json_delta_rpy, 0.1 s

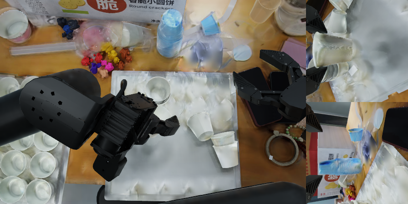R 363 -232 179, 80 43 -42, -47 88 0, 84. L 291 -9 146, 23 -43 -87, 74 66 -12, 67. Camera 159 34 798, 24 -4 -97, -18 -98 0

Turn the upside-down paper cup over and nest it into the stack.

{"left": {"position": {"x": 7.0, "y": -1.2, "z": 10.3}, "rotation": {"roll": -2.7, "pitch": -3.3, "yaw": -0.2}, "grip": 0.56}}
